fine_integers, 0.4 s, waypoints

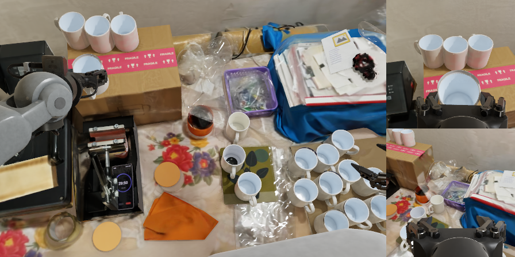R 296 -443 368, 73 32 -60, 40 -92 0, 89. L 653 206 380, 73 -10 -68, -18 -98 -4, 77. Camera 110 17 1087, 42 -7 -91, -18 -98 0
29561,-44271,36771,-25982,-5427,-12969,8940,65316,20605,38026,28318,-2792,12496,7659

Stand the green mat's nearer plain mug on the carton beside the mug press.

29561,-44271,36771,-25982,-5427,-12969,8940,69306,23792,36965,28739,-1549,12785,5980
